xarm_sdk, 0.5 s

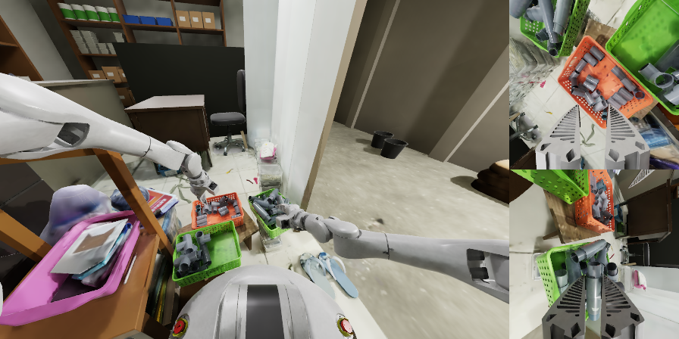R 587 -107 136, 75 32 -58, 57 15 81, 36. L 638 273 186, 37 1 -93, -82 47 -33, 65. Base. Camera 39 23 759, 84 0 -54, 0 -100 0
right.set_servo_cartesian([587.1, -106.9, 136.4, 125.6, -4.1, 110.1])
right.set_gripper_position(254)
left.set_servo_cartesian([637.8, 273.0, 185.8, -160.7, 10.5, -115.9])
left.set_gripper_position(461)
base.move(0.0, 0.0, 0.0)

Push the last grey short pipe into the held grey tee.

right.set_servo_cartesian([587.4, -108.7, 136.7, 125.8, -4.0, 110.1])
right.set_gripper_position(453)
left.set_gripper_position(467)
